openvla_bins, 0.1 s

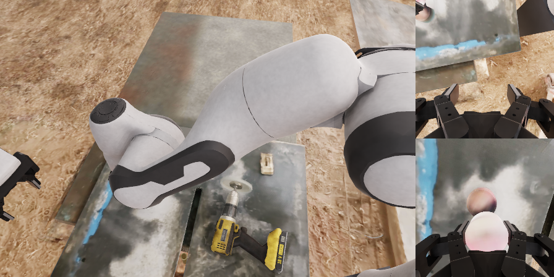R -185 147 752, -1 61 79, 100 4 -2, 48. L -410 135 594, 0 60 80, -38 74 -56, 70. Camera 782, 0 -60 -80

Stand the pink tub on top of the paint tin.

128 128 128 128 128 128 25 128 128 128 128 128 128 211
